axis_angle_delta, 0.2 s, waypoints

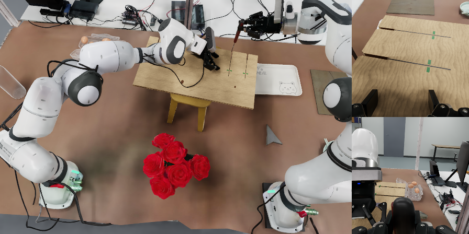R 675 -249 408, 14 95 -26, 99 -12 10, 32. L 576 -168 257, 7 -73 -68, -100 -9 0, 71. Camera -206 -18 1196, 44 3 -90, 9 -100 2

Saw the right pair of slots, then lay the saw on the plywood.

right position: -1.5 0.1 2.2; rotation: -0.25 -0.97 0.01 2.2; gripper: 0.0
left position: 0.1 -0.2 -1.4; rotation: 0.39 0.38 -0.84 0.6; gripper: 7.0
